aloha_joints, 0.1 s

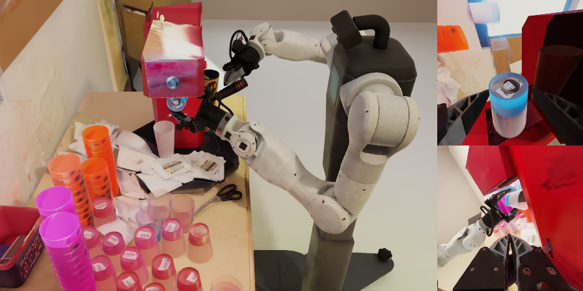R joints -126 -38 131 -116 62 35 55, 347 -247 295, 51 82 -24, 74 -57 -35, 0. L joints 82 -89 -50 -101 -78 -17 2, 494 -106 324, 87 -37 33, -38 -5 92, 79. Camera 325 980 965, 3 -80 -60, -100 -4 0
[1.427, -1.551, -0.865, -1.768, -1.363, -0.303, 0.031, 0.99, -2.195, -0.667, 2.293, -2.033, 1.076, 0.613, 0.968, 0.00]

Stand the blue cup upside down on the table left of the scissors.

[1.426, -1.547, -0.861, -1.766, -1.365, -0.304, 0.034, 1.00, -2.195, -0.667, 2.293, -2.033, 1.076, 0.613, 0.968, 0.00]
